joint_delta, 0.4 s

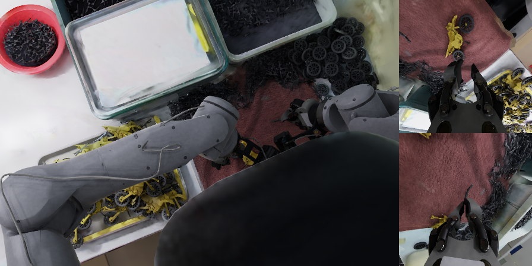R joints -68 -6 34 -127 -88 -31 24, 275 -254 50, 29 29 -91, 89 28 37, 2. L joints 16 -80 5 -96 37 -52 -61, 235 -67 84, -19 -16 -97, -64 77 0, 17. Camera 194 29 944, 14 -6 -99, -37 -93 0

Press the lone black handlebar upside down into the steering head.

R521501496551302450258498 L500500500500500500500501
